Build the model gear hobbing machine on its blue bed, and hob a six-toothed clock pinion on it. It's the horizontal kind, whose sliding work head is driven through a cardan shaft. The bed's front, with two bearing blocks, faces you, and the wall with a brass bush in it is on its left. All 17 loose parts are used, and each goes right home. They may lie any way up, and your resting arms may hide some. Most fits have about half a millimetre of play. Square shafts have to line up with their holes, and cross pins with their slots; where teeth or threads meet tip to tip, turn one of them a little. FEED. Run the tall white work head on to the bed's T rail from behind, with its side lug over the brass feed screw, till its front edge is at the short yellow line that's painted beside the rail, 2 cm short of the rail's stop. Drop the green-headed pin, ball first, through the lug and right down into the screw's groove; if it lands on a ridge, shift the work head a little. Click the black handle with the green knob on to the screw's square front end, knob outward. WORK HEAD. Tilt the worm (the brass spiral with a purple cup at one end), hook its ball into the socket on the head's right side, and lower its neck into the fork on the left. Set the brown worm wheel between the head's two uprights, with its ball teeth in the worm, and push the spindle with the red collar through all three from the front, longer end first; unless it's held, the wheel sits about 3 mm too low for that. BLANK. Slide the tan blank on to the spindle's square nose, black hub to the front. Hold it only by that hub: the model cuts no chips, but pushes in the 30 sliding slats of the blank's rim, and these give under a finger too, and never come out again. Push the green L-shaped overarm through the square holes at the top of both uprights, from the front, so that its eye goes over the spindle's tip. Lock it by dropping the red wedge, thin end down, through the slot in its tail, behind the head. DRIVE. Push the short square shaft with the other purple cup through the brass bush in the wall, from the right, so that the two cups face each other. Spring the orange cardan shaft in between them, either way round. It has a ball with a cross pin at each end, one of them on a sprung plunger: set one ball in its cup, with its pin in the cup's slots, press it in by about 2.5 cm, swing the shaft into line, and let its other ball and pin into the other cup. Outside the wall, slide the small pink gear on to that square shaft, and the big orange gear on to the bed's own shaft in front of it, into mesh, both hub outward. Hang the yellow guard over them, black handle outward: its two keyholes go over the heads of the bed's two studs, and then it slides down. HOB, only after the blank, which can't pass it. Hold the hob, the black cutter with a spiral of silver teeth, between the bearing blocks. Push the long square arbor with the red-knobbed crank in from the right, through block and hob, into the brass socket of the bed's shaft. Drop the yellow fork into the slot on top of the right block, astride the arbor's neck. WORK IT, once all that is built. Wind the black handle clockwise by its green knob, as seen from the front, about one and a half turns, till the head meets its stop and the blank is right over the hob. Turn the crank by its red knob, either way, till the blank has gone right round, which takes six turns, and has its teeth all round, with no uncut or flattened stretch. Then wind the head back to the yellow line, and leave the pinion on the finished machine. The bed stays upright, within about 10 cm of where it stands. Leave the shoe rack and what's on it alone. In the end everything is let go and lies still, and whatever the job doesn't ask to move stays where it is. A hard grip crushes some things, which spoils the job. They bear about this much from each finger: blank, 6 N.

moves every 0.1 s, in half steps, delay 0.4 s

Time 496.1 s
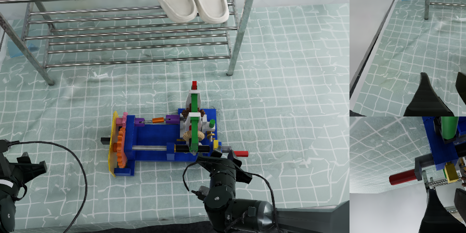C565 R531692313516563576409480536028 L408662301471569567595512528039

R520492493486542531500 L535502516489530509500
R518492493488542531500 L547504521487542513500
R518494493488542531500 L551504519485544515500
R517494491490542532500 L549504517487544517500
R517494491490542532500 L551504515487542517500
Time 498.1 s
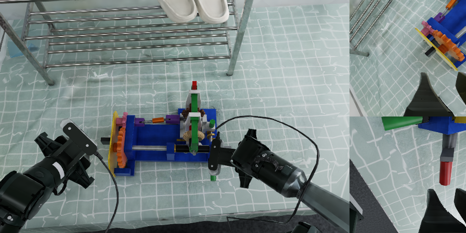C565 R546694308522594527520469593028 L445663307509579561565541437039

R496490498497546526500 L556504495503542522500
R494488500497546526500 L556504495503542524500
R494488498497546526500 L556506493503542524500
R494486500499546526500 L556506493503542524500
R494486500499546526500 L556508493503542524500
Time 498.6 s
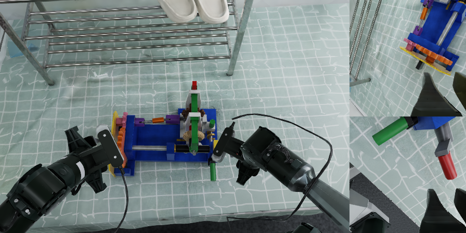C565 R548694307515597517552478583028 L458663306516581556536548420032

R492486502497546526500 L556508493505542522500
R492486502497544524500 L556510493505542524500
R492486502497544524500 L558512493505542524500
R492486504497546524500 L558512495505542522500
R492486504499546524500 L560514495507542522500
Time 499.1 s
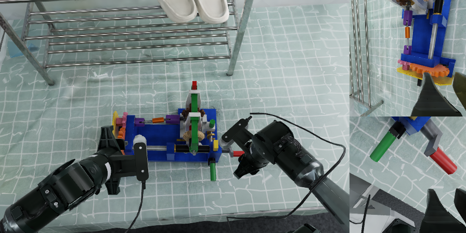C565 R549694306507599509578489562028 L471666305519583552502552415032

R492486506499546524500 L562514495507544522500
R492486508499546526500 L562516495507544520500
R494486508497546526500 L562520495507544520500
R494486508497544526500 L562524495507544520500
R491484510499544524500 L564526493505542520500
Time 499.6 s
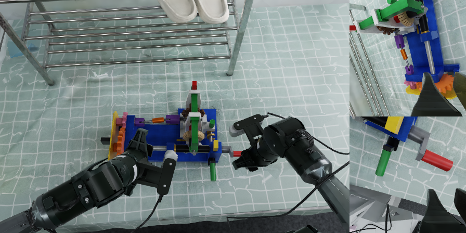C565 R549694306496600504594502535028 L483669303521585548469552420032

R493484510499544524500 L564528493505542520500
R493484512499546524500 L562530493503544520500
R493484514499546526500 L561534491503544520500
R493484516499546526500 L561536491503544520500
R493482518499544526500 L561538487503544518500
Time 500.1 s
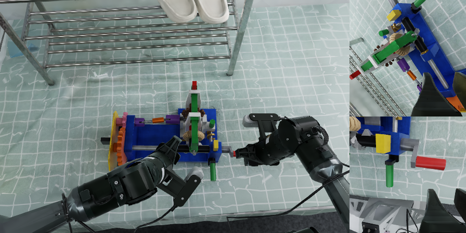C565 R549693306484599502599516503028 L496674302521587544439547436032

R495482518499544526500 L561540487503544518500
R495482520499544526500 L559540485503544518500
R497482520501544526500 L557542485503544518500
R499482522501546526500 L555544483503544518500
R499480522501546526500 L555546481503544518500
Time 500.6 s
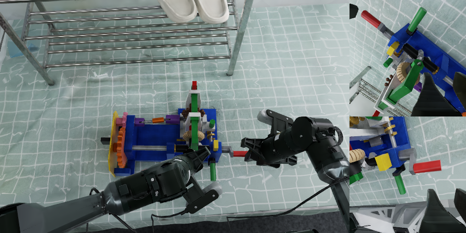C565 R549691307471596503592529472028 L508682301519590540416536459032

R499482522501542524500 L551546481501542516500
R501484520501538522500 L545542480501538514500
R501484518503532518500 L537534484501532510500
R503486518503534520500 L523518489500520506500
R505486520503538524500 L512506493500510502500
